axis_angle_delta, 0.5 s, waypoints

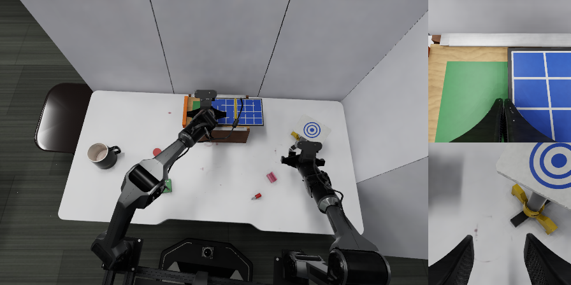R 379 -304 147, 71 1 -71, 0 -100 -1, 43. L 530 42 144, 61 4 -79, 5 -100 -1, 0. Camera 52 -18 996, 37 3 -93, 7 -100 0

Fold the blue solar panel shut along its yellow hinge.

right position: 0.0 0.0 0.0; rotation: -0.33 -0.90 0.29 0.7; gripper: 4.4
left position: 0.1 6.0 4.0; rotation: -0.58 0.62 -0.54 0.9; gripper: 2.2
